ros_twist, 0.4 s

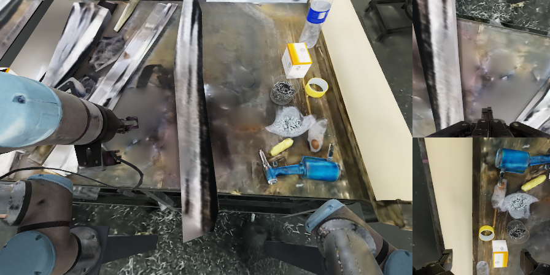R 373 -496 436, 49 -2 -87, 0 100 -2, 88. L 307 235 320, 43 5 -90, -16 99 -2, 0. Camera 74 1 760, 44 4 -90, 4 -100 -2

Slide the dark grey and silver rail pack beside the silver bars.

right_twist: {linear: {x: 0.000, y: 0.000, z: 0.000}, angular: {x: 0.00, y: 0.00, z: 0.00}}
right_gripper: {position: 0.088}
left_twist: {linear: {x: -0.180, y: -0.172, z: -0.119}, angular: {x: -0.01, y: 0.07, z: 0.13}}
left_gripper: {position: 0.000}
